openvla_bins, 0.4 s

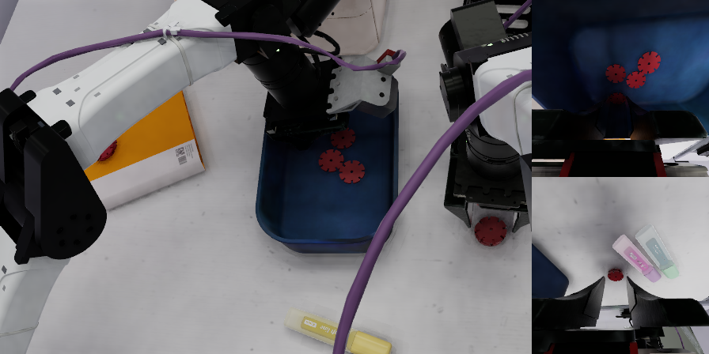R 248 41 679, 31 34 89, 93 10 -36, 42. L 54 -57 803, 49 45 75, -16 89 -42, 30. Camera 689, -27 -45 -85

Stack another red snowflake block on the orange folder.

127 126 126 128 128 128 131 126 122 116 131 129 122 59
